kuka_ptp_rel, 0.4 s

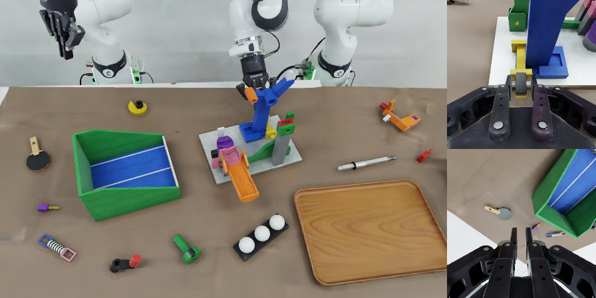R joints 27 -47 -10 -136 -20 97 -117, 350 -391 337, 20 -16 -97, 64 76 0, 12. L joints -8 -31 -71 -160 35 148 -118, 268 115 49, 69 20 -69, 29 -96 1, 29. Camera 1030 -45 896, -58 3 -82, 2 100 2

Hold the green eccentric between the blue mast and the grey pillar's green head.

R: PTP_REL {A1 2.47, A2 13.83, A3 0.35, A4 5.42, A5 1.24, A6 7.41, A7 5.49}
R: GRIP(15.7)
L: PTP_REL {A1 -16.40, A2 -2.89, A3 12.84, A4 2.14, A5 -8.67, A6 -14.40, A7 7.92}
L: GRIP(29.3)
